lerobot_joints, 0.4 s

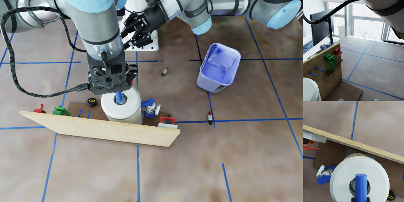R joints 51 -24 86 -119 122 -319, 594 -52 370, 2 1 -100, 15 -99 -1, 17. L joints -29 -123 -110 -143 -98 -19, 408 -40 373, 31 -82 -47, -93 -36 0, 46. Camera 849 21 817, -42 6 -91, 5 100 4
{"right_j1.pos": 51.0, "right_j2.pos": -23.7, "right_j3.pos": 85.9, "right_j4.pos": -119.0, "right_j5.pos": 121.8, "right_j6.pos": -319.4, "right_grip.pos": 19, "left_j1.pos": -29.3, "left_j2.pos": -123.0, "left_j3.pos": -109.8, "left_j4.pos": -142.9, "left_j5.pos": -98.2, "left_j6.pos": -18.7, "left_grip.pos": 52}

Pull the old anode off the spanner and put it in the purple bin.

{"right_j1.pos": 55.4, "right_j2.pos": -17.7, "right_j3.pos": 87.1, "right_j4.pos": -128.8, "right_j5.pos": 124.1, "right_j6.pos": -323.8, "right_grip.pos": 0, "left_j1.pos": -29.3, "left_j2.pos": -123.0, "left_j3.pos": -109.8, "left_j4.pos": -142.9, "left_j5.pos": -98.2, "left_j6.pos": -18.7, "left_grip.pos": 52}
